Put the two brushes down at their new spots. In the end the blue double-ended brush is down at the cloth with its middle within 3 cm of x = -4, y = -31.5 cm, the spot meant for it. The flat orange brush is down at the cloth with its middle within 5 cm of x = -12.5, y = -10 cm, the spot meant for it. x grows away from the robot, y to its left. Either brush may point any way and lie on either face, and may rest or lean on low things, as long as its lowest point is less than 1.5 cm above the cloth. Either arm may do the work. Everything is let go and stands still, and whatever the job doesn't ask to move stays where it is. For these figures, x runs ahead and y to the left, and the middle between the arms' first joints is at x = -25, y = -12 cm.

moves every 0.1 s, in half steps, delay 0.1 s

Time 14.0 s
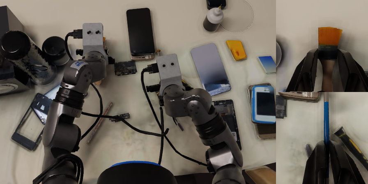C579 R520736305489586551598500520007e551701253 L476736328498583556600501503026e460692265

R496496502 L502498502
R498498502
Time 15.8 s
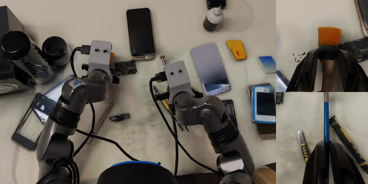C579 R526735300485585551596500529007e558701249 L482736315508582557599499486026e455700257

R517502483498494502500 L514502467500512500500
R515502487 L512502471500510500500
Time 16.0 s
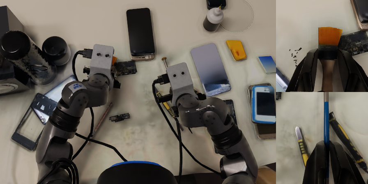C579 R527735299484585551595500531007e559701248 L483735313511582556598499483026e454701255

R513504487498496500500 L512502471500510500500
R517504485498496500500e527488489 L512502469498510502500
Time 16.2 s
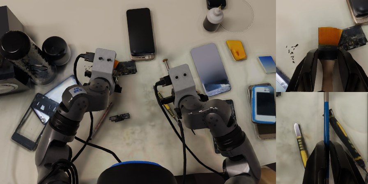C579 R527734298482585550595501532007e561701247 L484735310513582556598499480026e454702254

R519504483498496500500e529486488 L512504467498512502500
R515504481498494500500 L512504465498512500500
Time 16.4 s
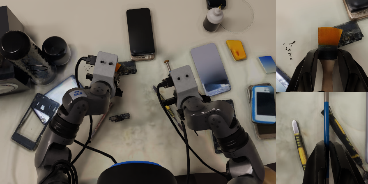C579 R530734297483585550594499533007e563700246 L485735308514582556597499476026e453703253

R509504480498494502500 L514504465498512500500
R517502483498496500500 L514504463498512500500
